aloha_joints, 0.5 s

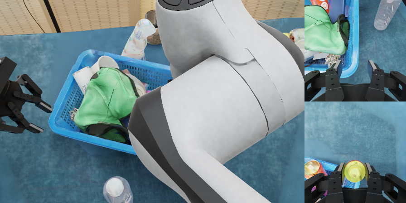R joints 14 -11 12 -133 -10 114 73, 419 -92 270, -3 -24 -97, -100 -4 4, 34. L joints -5 12 23 -125 -37 110 98, 477 284 165, -15 -56 -81, -97 24 1, 44. Camera 206 21 784, 46 0 -89, 1 -100 0
[-0.084, 0.217, 0.405, -2.176, -0.640, 1.913, 1.712, 0.52, 0.245, -0.193, 0.204, -2.316, -0.179, 1.993, 1.268, 0.39]

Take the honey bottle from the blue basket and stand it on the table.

[-0.084, 0.225, 0.404, -2.169, -0.640, 1.910, 1.712, 0.52, 0.247, -0.213, 0.216, -2.338, -0.180, 1.977, 1.326, 0.00]
